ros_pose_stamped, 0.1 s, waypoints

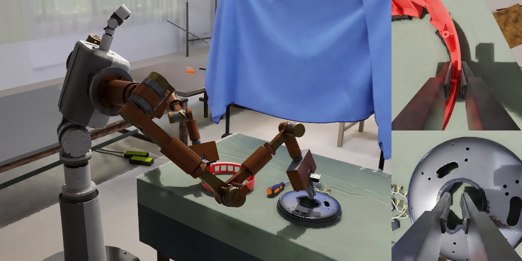R 788 -494 69, 35 -21 -91, -77 -61 -16, 12. L 497 -171 39, 4 -48 -88, -100 -7 0, 8. Base. Head -17 48. Camera -223 -1735 884, 37 86 -34, 92 -40 0
right_pose: {position: {x: 0.7880, y: -0.4944, z: 0.0685}, orientation: {x: 0.874, y: -0.439, z: 0.210, w: 0.014}}
right_gripper: {position: 0.0116}
left_pose: {position: {x: 0.4966, y: -0.1714, z: 0.0388}, orientation: {x: 0.710, y: -0.659, z: 0.183, w: 0.168}}
left_gripper: {position: 0.0079}
base: {forward: 0.0000, left: 0.0000, turn_left: 0.000}
head: {pan: -0.289, tilt: 0.835}

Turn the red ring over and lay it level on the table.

right_pose: {position: {x: 0.7879, y: -0.4943, z: 0.0687}, orientation: {x: 0.875, y: -0.436, z: 0.210, w: 0.013}}
right_gripper: {position: 0.0099}
left_pose: {position: {x: 0.4965, y: -0.1711, z: 0.0394}, orientation: {x: 0.712, y: -0.658, z: 0.179, w: 0.168}}
left_gripper: {position: 0.0000}
head: {pan: -0.286, tilt: 0.834}
